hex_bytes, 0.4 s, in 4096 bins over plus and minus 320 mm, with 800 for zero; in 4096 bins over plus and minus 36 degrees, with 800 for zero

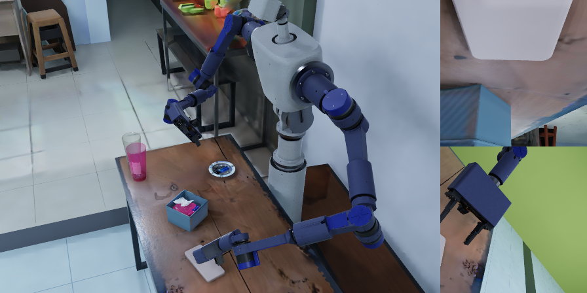R -106 996 1513, 33 1 -94, -54 -82 -20, 69. L -44 1218 1144, -36 77 53, -82 1 -57, 82. Camera 1305, 0 56 83, 100 0 0

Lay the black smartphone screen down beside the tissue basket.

done
